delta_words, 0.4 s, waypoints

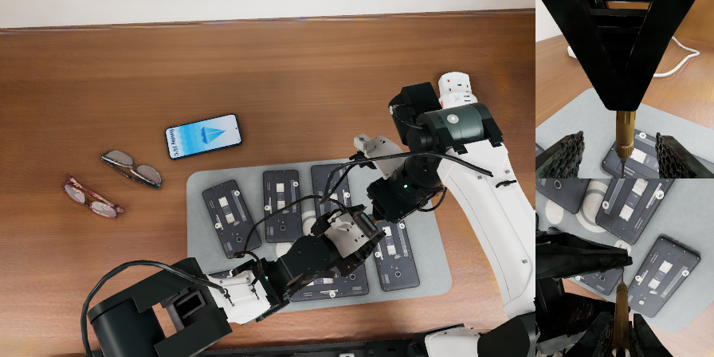R 188 717 206, -16 98 -12, 82 20 53, 10. L 175 767 198, 81 22 54, 55 0 -83, 46. Camera 886, -1 94 34, 100 1 0

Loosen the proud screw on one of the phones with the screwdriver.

R right 0 close 10 L left 34 near 21 tipnear 2 ccw 1 tipleft 2 open 1
